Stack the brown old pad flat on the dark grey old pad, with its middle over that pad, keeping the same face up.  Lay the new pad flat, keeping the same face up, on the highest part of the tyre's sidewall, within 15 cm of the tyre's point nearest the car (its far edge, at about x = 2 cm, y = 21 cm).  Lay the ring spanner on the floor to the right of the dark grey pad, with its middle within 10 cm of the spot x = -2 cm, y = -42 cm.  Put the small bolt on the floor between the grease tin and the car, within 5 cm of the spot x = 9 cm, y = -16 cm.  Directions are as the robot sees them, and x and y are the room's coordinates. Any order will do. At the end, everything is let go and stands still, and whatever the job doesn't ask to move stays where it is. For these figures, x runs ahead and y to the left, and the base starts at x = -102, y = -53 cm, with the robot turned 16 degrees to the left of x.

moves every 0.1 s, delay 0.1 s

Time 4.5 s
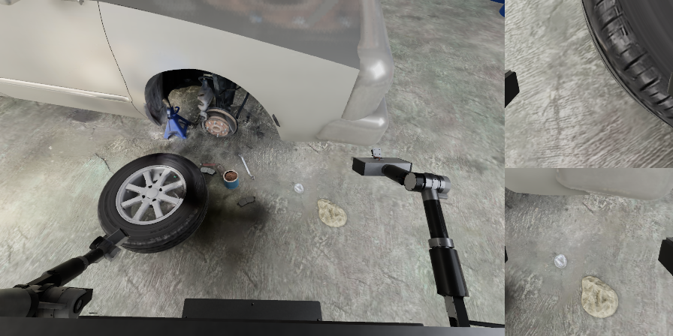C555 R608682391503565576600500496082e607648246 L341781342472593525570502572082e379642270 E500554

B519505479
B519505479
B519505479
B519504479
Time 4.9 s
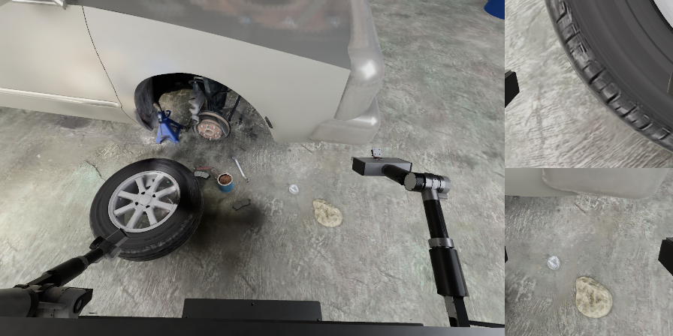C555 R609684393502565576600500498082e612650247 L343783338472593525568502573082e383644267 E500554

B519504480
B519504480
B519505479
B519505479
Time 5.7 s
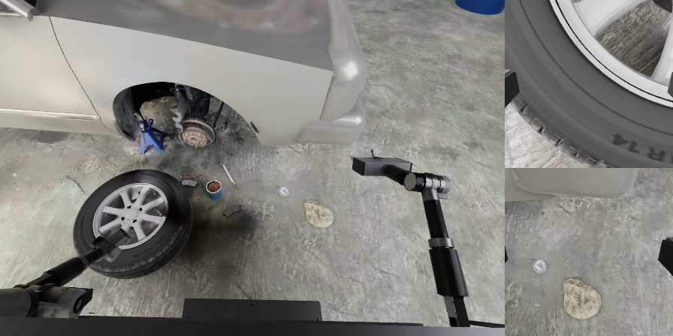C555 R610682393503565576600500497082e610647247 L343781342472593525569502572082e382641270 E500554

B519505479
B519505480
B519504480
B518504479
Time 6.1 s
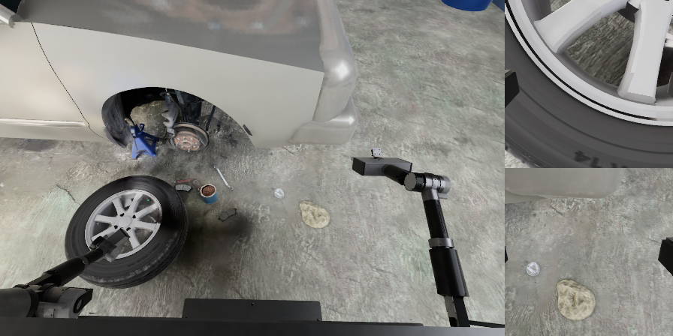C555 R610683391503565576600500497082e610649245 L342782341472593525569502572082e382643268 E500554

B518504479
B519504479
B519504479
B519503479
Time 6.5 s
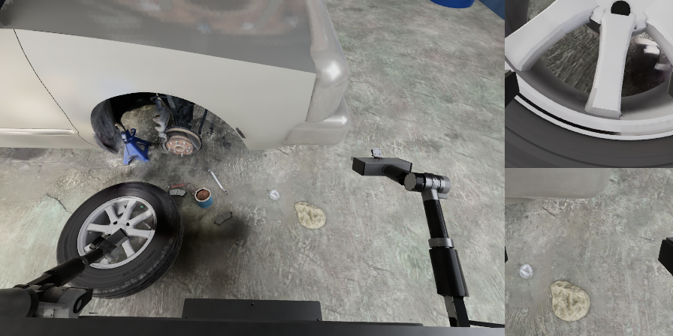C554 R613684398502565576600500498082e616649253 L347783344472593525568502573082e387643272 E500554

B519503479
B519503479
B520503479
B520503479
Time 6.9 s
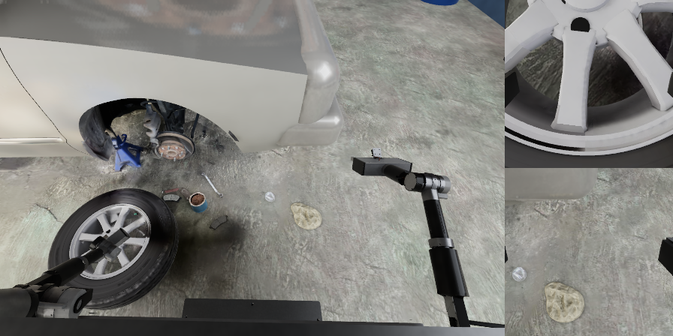C555 R609684393502565576600500497082e610650248 L342783342472593525569502572082e381644270 E500554

B520503480
B520503479
B519503480
B519503479
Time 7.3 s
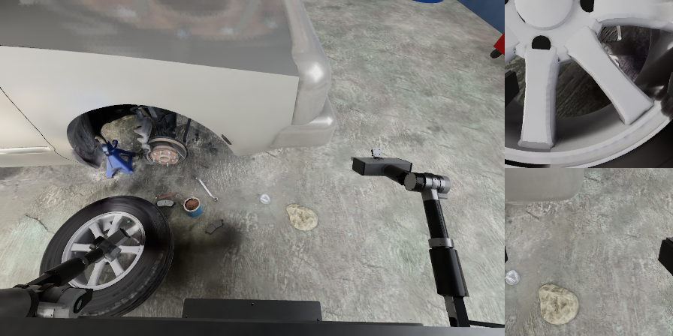C555 R604685390502565576600500498082e607651244 L338784336472593525568502573082e378645264 E500554

B519503479
B519503479
B520503479
B520503479
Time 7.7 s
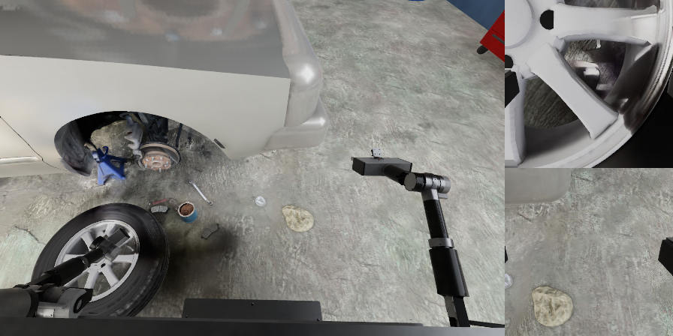C554 R607680392503565576600500497082e608646247 L340779341472593525569502572082e380640269 E500554

B520503479
B520503479
B519503479
B519503479
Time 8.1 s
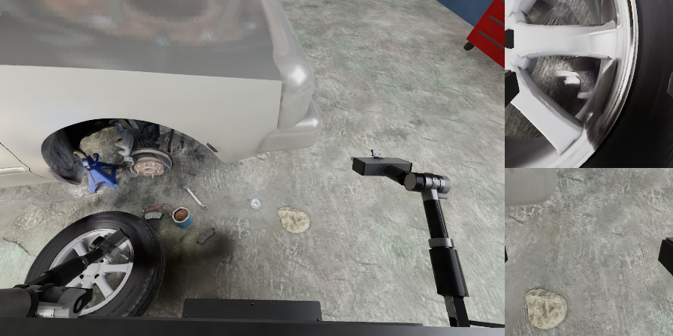C554 R609683394502565576600500497082e611648248 L343782342472593525569502572082e382642270 E500554

B519503480
B519503480
B520503479
B520503479
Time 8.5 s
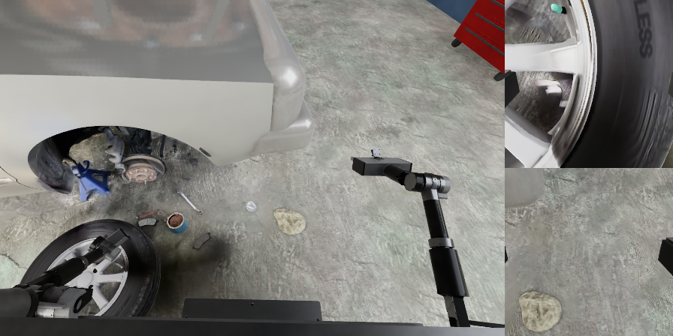C554 R609686391502565576600500497082e610651245 L342785338472593525569502573082e382645266 E500554

B520503479
B520503479
B519503479
B519503479
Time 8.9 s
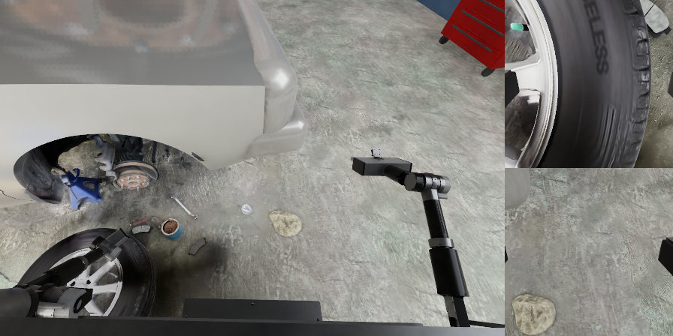C555 R610683391502565576600500497082e611649246 L343782339472593525569502572082e383643267 E500554

B519503479
B520503479
B520503479
B520503480
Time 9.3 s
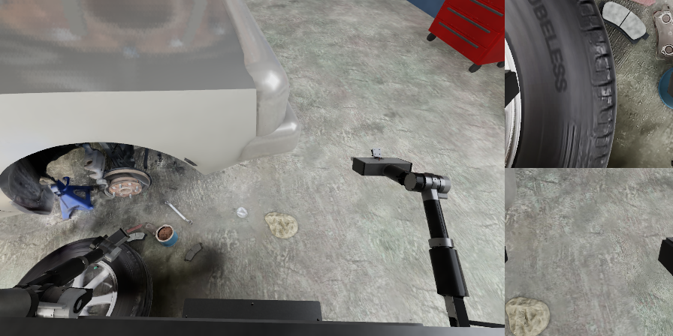C554 R612683394503565576600500497082e613649248 L345782343472593525569502572082e384643271 E500554

B520503479
B519503479
B519503479
B519503479
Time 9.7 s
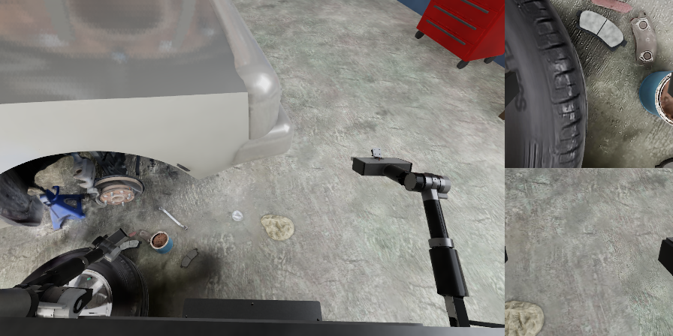C555 R609682394502565576600500497082e610647249 L342781342472593525569502572082e382641270 E500554

B519503480
B520503480
B520503479
B520504479
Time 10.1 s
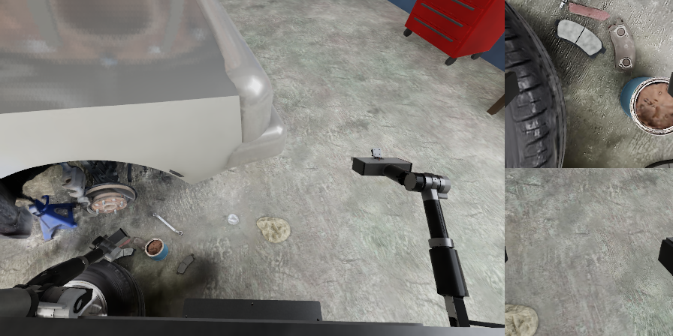C554 R611685395503565576600500497082e611650249 L344784344472593525569502572082e383644272 E500554

B520504479
B520504479
B520503479
B515502485
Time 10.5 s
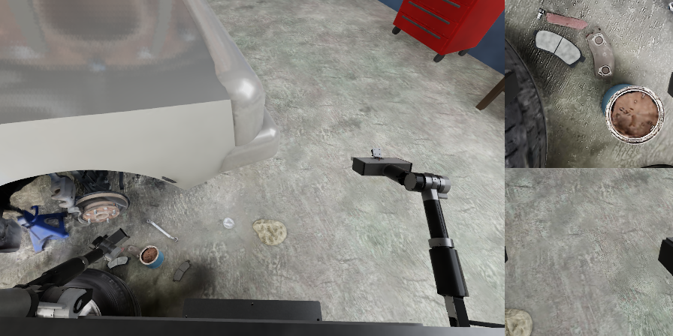C554 R605683393502565576600500497082e607648247 L338782340472593525569502573082e378642268 E500554

B510501491
B505501495
hold
hold
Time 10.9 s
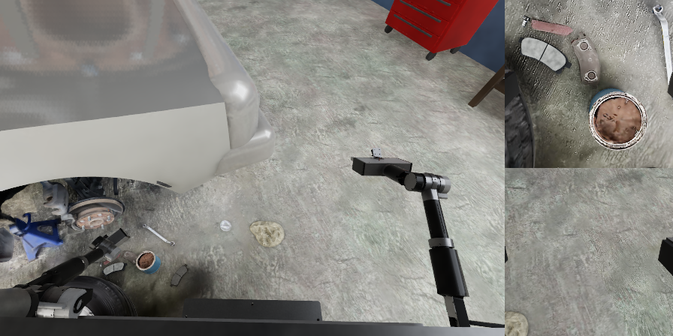C554 R605681396502565576600500498082e606647251 L338780343472593525569502573082e378641273 E500554

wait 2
L497506499501496500500
L494511498502493501500
L493510500501494503500
L495514499502493503500
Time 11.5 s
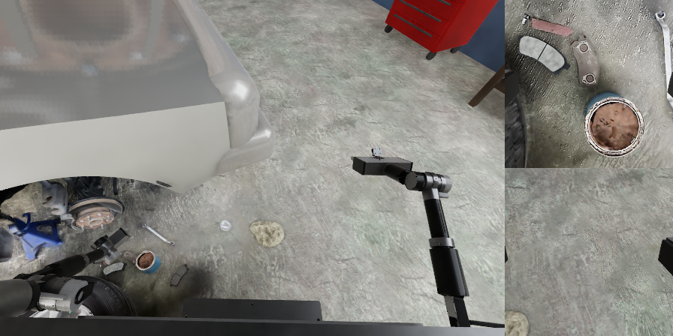C555 R607685390502565576600500498082e610652245 L340786338468591525562500578082e381644270 E500554

L497510499501496501500
L499510499501497501500
R500495500 L497506499501497501500
R500494500 L492506500500497503500
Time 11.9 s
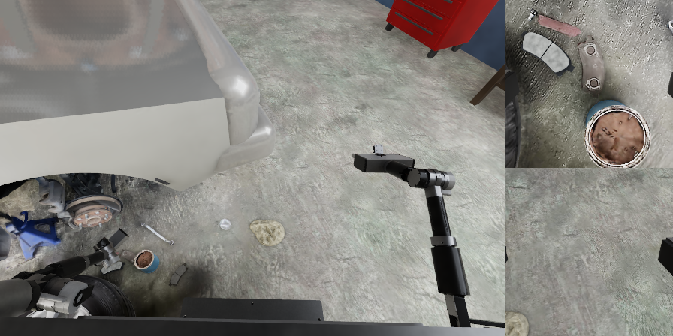C555 R606679392502565576600500498082e608650247 L338784338465591524557500582082e379642273 E500554

R500496500 L493510501502494503500
L496514501502493502500
L497509499501496501500e501509504
R500496500 L497509500501496502494
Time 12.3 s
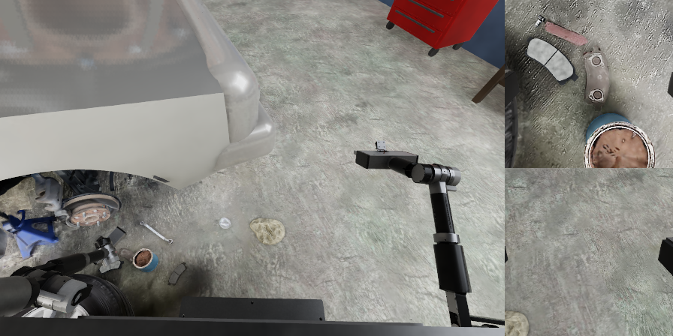C554 R606675396502565576600500498082e609650253 L334783341459588523551502586082e380642278 E500554

R500494499 L495512498501492502494e498515501
R500496500 L495515499502492502500e496519500
R500496500 L494514500501494503500
R500496500 L497509499500496502500
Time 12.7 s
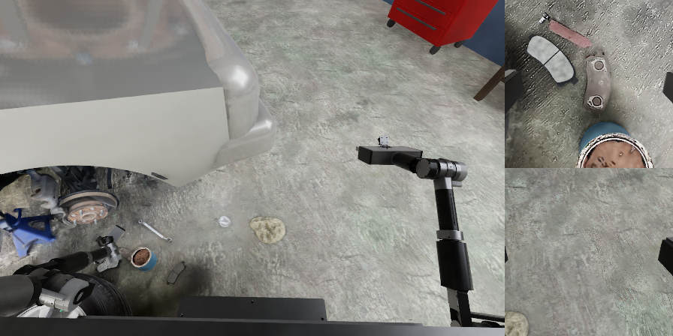C555 R607667391502565576600500497082e610647249 L333779338454586520541501591076e381639276 E500554

R500493500 L497509500501496502500
R500493499 L495511500501494503500
R500495500 L495514499501493503500
R500495499 L494514500502493503500
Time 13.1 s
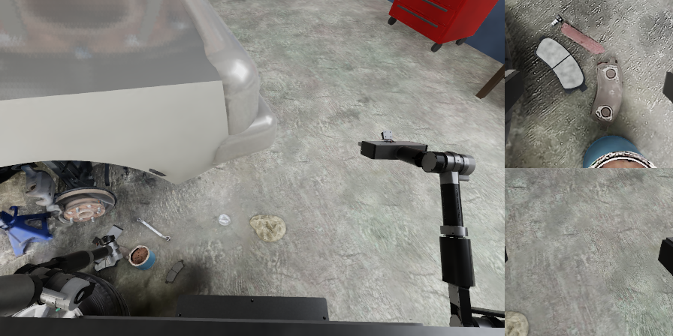C555 R609665395501565576600500499082e614651256 L333781336448584516531501595076e385643276 E500554

R500494500 L497509500501496501500
R500494500 L497510499500496501500
R500492499 L494512498501493503500e502514509
R500493500 L495514499501493503500e502517510
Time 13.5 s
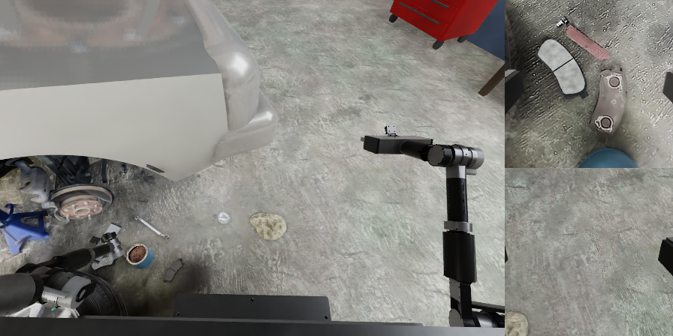C555 R609656392501565576600500499082e614648256 L331778333444582513523501597076e386641276 E500554

R500495500 L494514500500493503500
R500494499 L497509501500496502500
R500493499 L496508501500496502494e501515500
R500492499 L495511499501494503494e500522498
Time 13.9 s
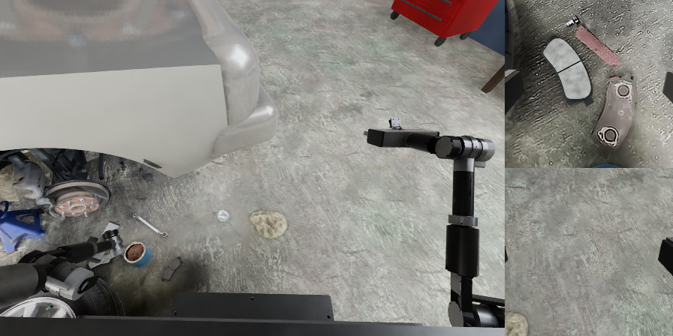C554 R607646394501565576600500500082e613644262 L329770335441580508514500599072e386636281 E500554

R500494500 L495515500501494503500
R500494500 L495515499500492502500
R500493500 L497509501500495502500
R500492499 L497509502500496502500e502513506
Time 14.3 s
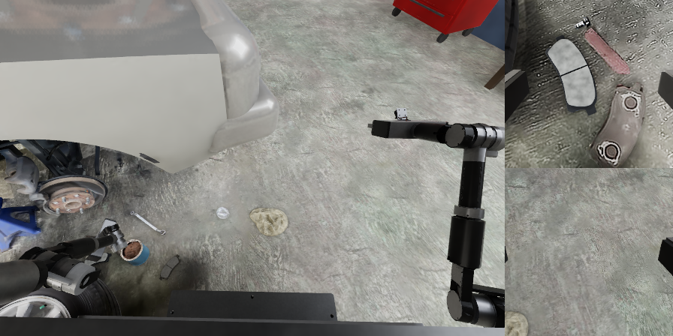C555 R608643390502565576600500498082e612647262 L326772333437578503506501600071e386640282 E500554

R500492499 L495512499500494503500
R500493500 L494514499501493503500
R500492500 L494515500500493503500
R500493499 L497510500500496502500
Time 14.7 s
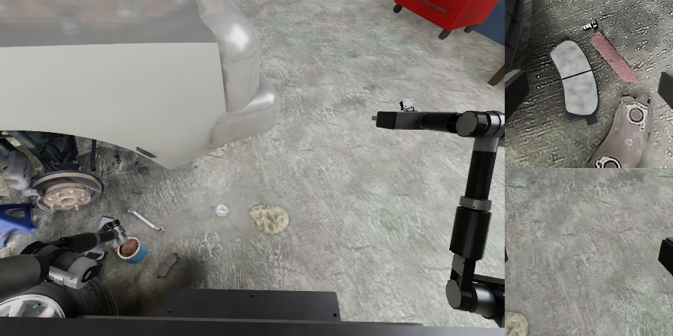C555 R606633394501565576600500499082e612643270 L323767333434575497495500600071e386636286 E500554

R500492499 L496509501500496502500
R500491499 L495511500500493503500
R500492500 L495514500500493503500
R500493500 L494515499499493503500
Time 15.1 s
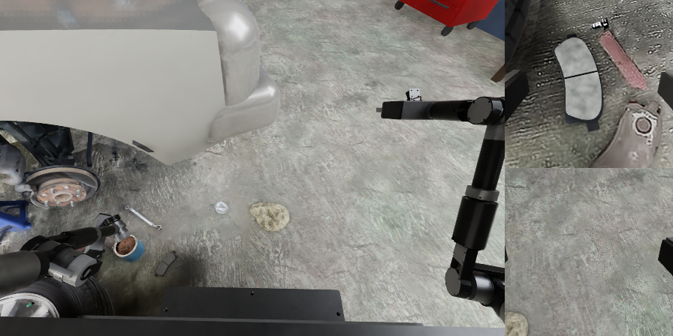C554 R609623388502565576600499498082e614639270 L324761328432573491488500599071e388634285 E500554

R500492499 L495510501499496503500
R500491499 L496509502499496503495
R500491500 L496510501500495502495
R500491500 L496511500500495502500
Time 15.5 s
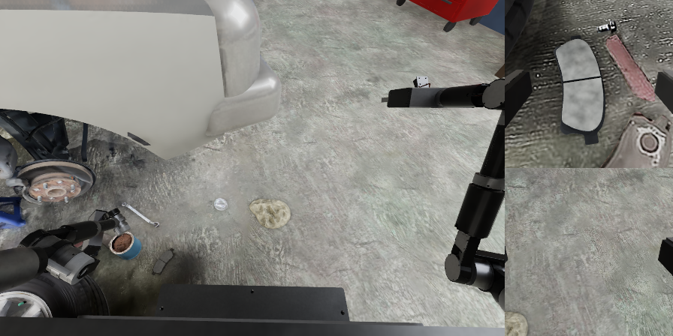C555 R608616391502565576600499498082e612637278 L319757333430570486481500598066e385633291 E500554

R500491499 L496510500499495502500
R500491499 L497509500500496501500
R500492499 L497508501500496501500
R500491499 L497505500499497502500e501510507
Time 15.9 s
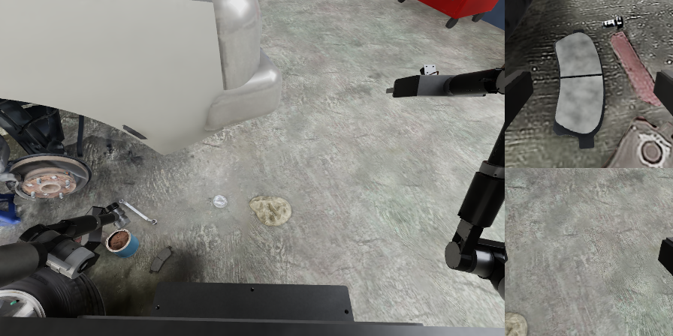C555 R608608393501565576600499499082e614632286 L320752332430568480473500596066e387631293 E500554

R500493500 L498507501500498502500e502509508
R500493499 L499506500500497501500
R500493499 L498505500499497501500
R500494500 L498505500
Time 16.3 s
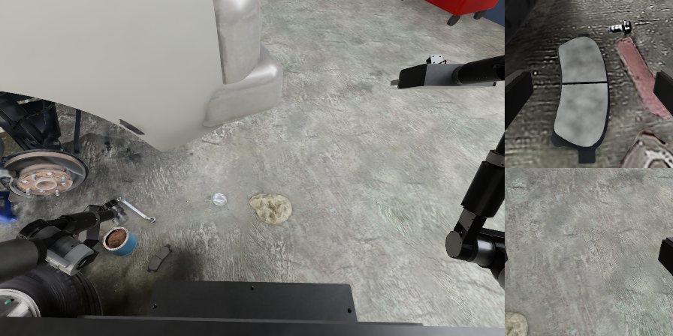C555 R606601392502565576600499498082e612629289 L316749332429566477470501595066e384629295 E500554

R500495500 L498505501500498501500
R500494499 L498504500
R500495500 L498505500500498501500
R500496500 L498504499e502505506
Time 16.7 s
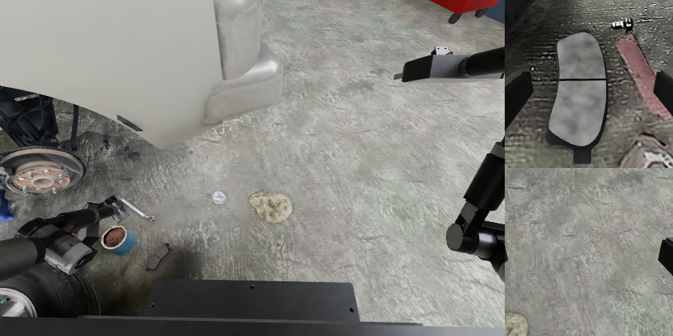C554 R607598397501565576600499499082e613628297 L317748335429565474466501594066e385630299 E500554

R500497500 L499505501500498500500e502506506
R500496499 L497503501499498501500
R500497500 L499505501500498501500
R500497500 L498504500500498501500
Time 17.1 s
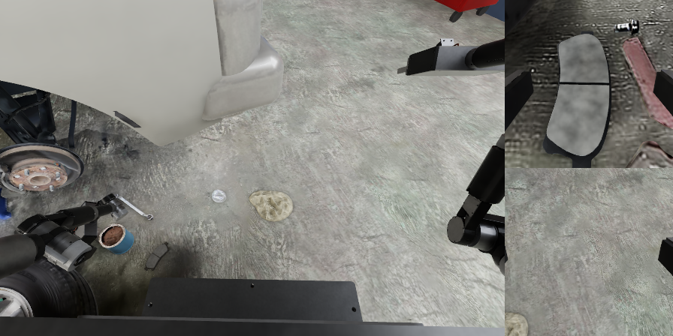C555 R609592391502565576600499498082e614623294 L318744330429565472464500593066e386627295 E500554

R500496500 L498504499e502506506
R500497500 L498505500500498501500e498508500
R500497499 L498502501
R500497500 L499503500
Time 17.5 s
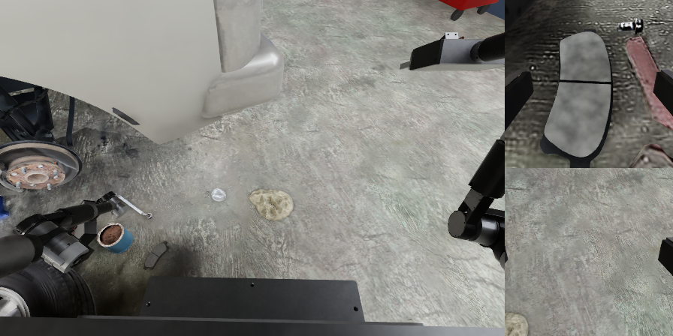C555 R606588391502565576600500497082e611620296 L314741333429564471463500593066e382625298 E500554

R500497500 L500500500
R500497500
R500497500
hold
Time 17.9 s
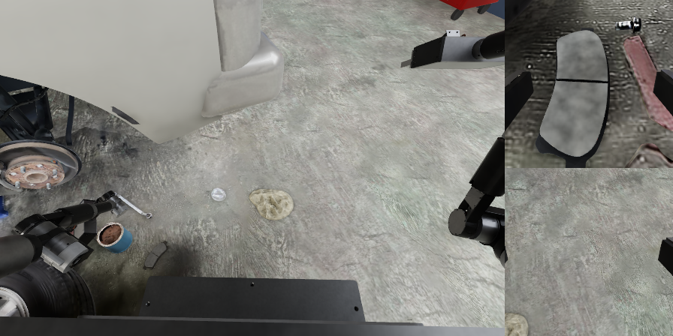C554 R607586393503565576600500497082e612618298 L314739337429564471463500593066e382624300 E500554

hold
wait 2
L500502500e498502498
L501506499500500498500e493506492
L501510497501501496500e486511483
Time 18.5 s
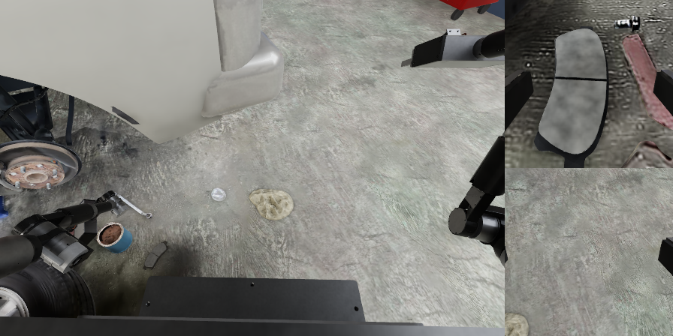C554 R607585393503565576600500497082e612617299 L315740337430565472463500593066e380626298 E500554

L499511497501502495500e479515474
L498510494501501494500e475515470
L497505495502502494500e472517464
L497503496503503494500e473514463
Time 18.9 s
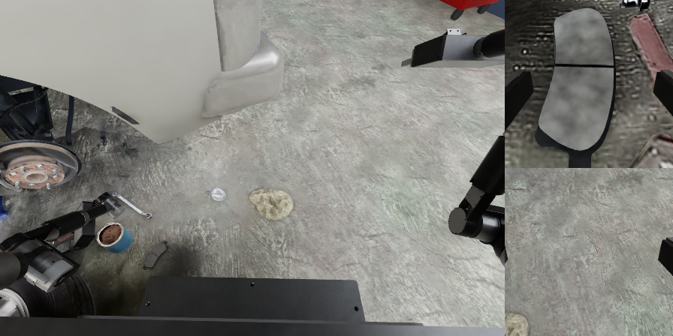C554 R607585393503565576600500497082e612617299 L315743336435571475466501594066e371630288 E500554

L494498493502503495500e475509466
L494493494502503496500e477506468
L495491495502503497500e480504471
L496492496502503498500e485502478
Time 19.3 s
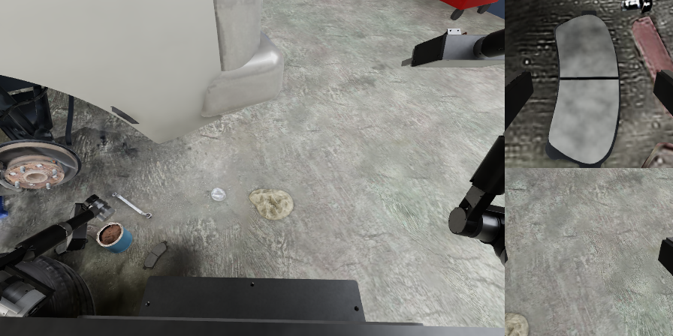C554 R607585393503565576600500497082e612617299 L313741334439576480470501595066e361634276 E500554

L497495498e491501486
L499499499e498500495
hold
hold
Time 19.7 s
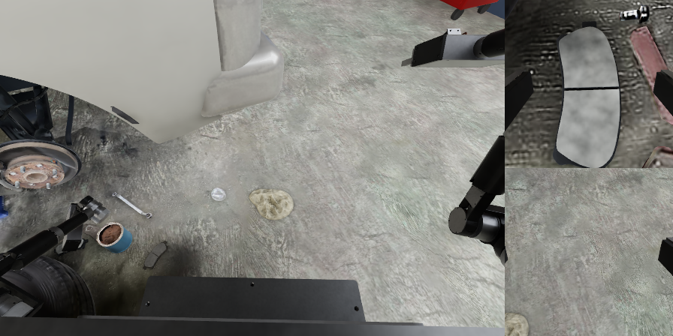C554 R607585393503565576600500497082e612617299 L312739334439577482471500596066e358634272 E500554

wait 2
L500503500
L500507500500500499500
L500508500
L501506500
L501506500
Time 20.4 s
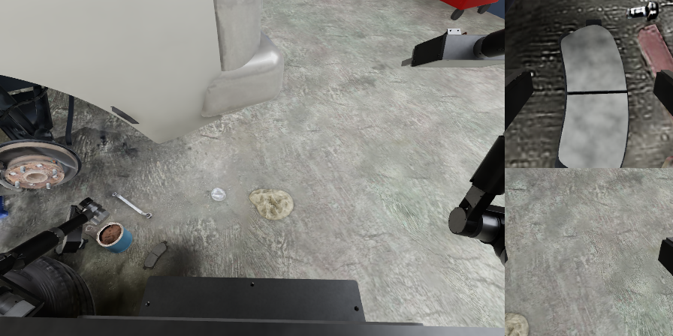C554 R607585393503565576600500497082e612617299 L312742332439577481471501596066e358634272 E500554

L500506500
L500504500
L501504500
L500504500
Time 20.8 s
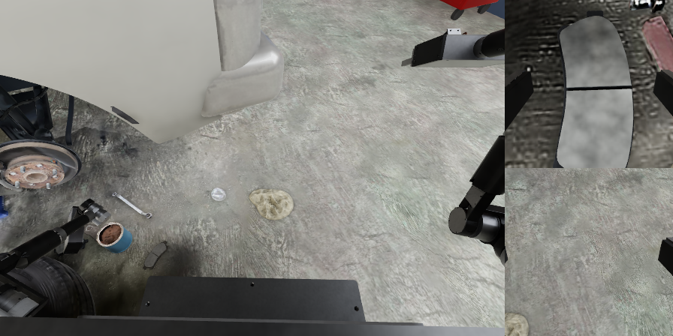C554 R607585393503565576600500497082e612617299 L312744332439577481471501596066e360634274 E500554

L500504501
L500504501
L501503500
L501503500
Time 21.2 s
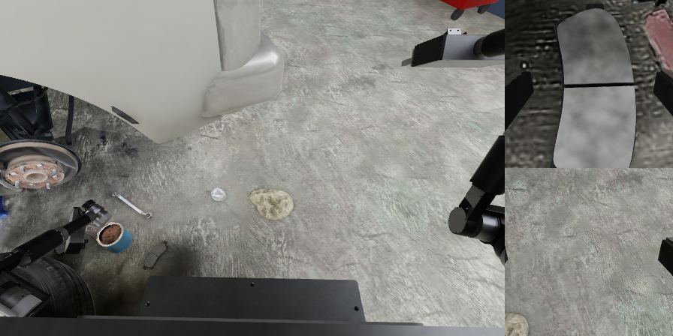C554 R607585393503565576600500497082e612617299 L312745332439577481471501596066e361634275 E500554

L500504500
L500504500
L500504500
L500504501
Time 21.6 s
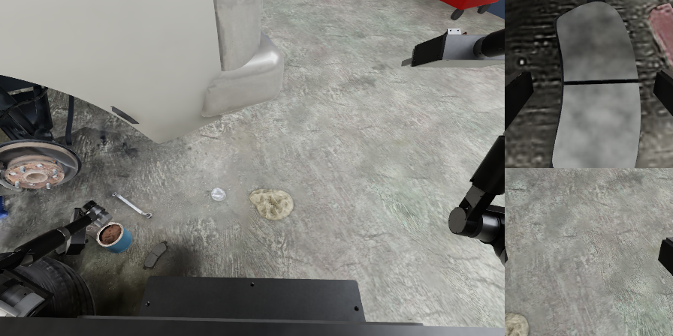C554 R607585393503565576600500497082e612617299 L312747332439577481471501596066e362634276 E500554

L500504501
L500502500
hold
hold
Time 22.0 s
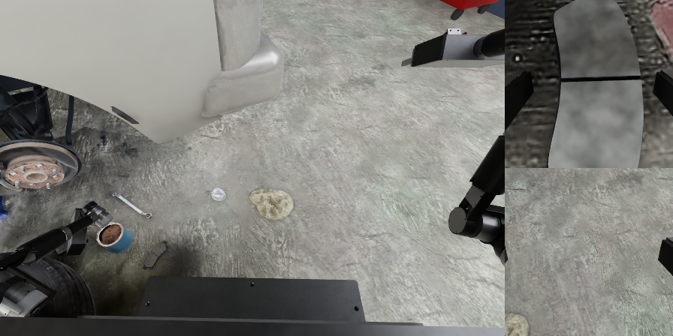C554 R607585393503565576600500497082e612617299 L312748333439577481471501596066e363634277 E500554

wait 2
L500501500501500500460
L500501501501500500460
L500500500500500500460
L501500500500500500460
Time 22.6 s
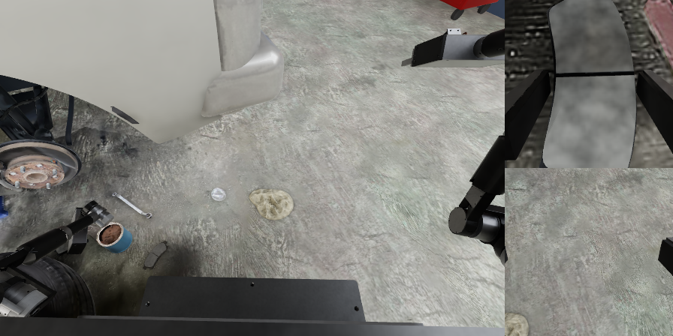C554 R607585393503565576600500497082e612617299 L312748333439578482472500596047e362634277 E500554

L500501500500500500460
L500490500
L500478500
L504467502501505499490
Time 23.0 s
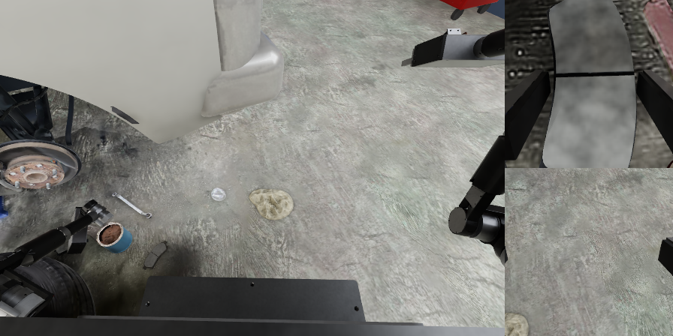C554 R607585393503565576600500497082e612617299 L313744333440578482471500596047e359634272 E500554

L507459502500509499490
L509457502500510500490
L510456503501510500490
L510456503501510500490
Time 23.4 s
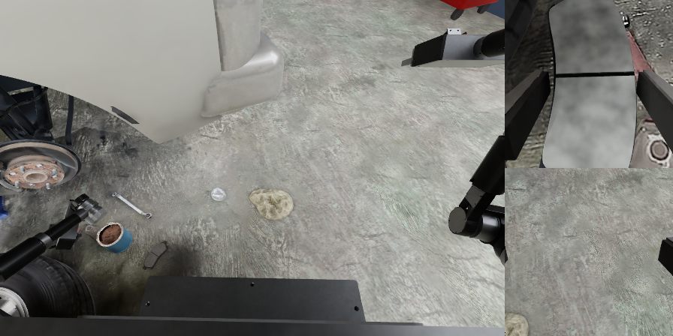C554 R607585393503565576600500497082e612617299 L317725334438578491485500599047e349633260 E500554

L508457502500509500490
L508457502500509500490
L510455504500510499490
L509455503500510499490
